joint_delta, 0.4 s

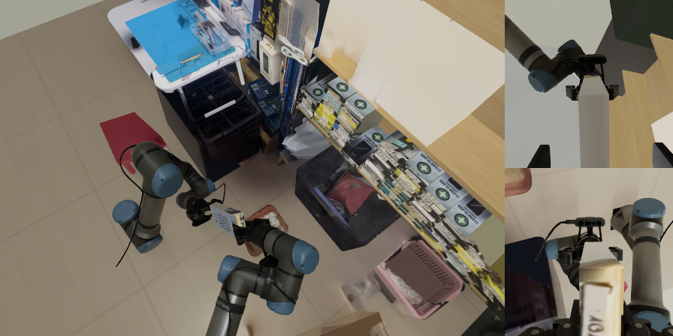R joints -53 -83 -89 -76 136 144, 360 -42 503, -24 71 -66, -94 -1 34, 32. L joints -83 -121 -131 150 46 80, 316 97 365, 24 -70 68, 94 0 -33, 88. Camera 249 -277 1462, 26 36 -90, 82 -57 0

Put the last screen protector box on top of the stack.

R504488497569444462468
